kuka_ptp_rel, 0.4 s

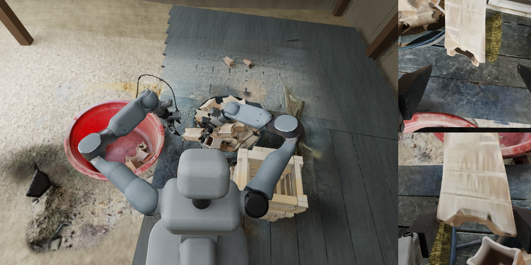R joints -132 -60 78 86 79 -14 -46, 485 7 426, -9 60 -79, 99 0 -12, 68. L joints -31 -38 60 -88 -36 36 76, 482 127 490, -8 -50 -87, -100 -2 10, 91. Camera -194 23 1618, 50 -1 -86, 1 -100 2

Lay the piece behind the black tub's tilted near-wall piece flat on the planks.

R: PTP_REL {A1 -0.31, A2 -0.63, A3 0.29, A4 0.06, A5 0.24, A6 -0.30, A7 0.46}
R: GRIP(34.8)
L: PTP_REL {A1 -4.36, A2 -1.20, A3 5.63, A4 1.09, A5 -3.19, A6 -2.10, A7 -0.80}
L: GRIP(90.0)
